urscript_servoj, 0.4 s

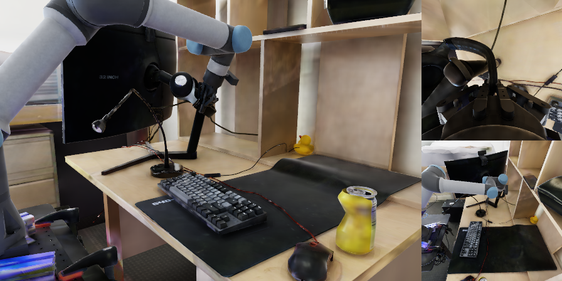R joints -178 -48 58 -96 -61 9, 747 279 222, -8 48 -88, -16 -87 -46, 11. Camera -11 -691 344, 62 75 -20, 77 -64 -1
servoj([-3.1061, -0.8300, 1.0078, -1.6744, -1.0709, 0.1530])
rq_move(222)

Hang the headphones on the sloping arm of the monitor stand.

servoj([-3.1005, -0.8315, 1.0301, -1.6923, -1.0708, 0.1597])
rq_move(255)
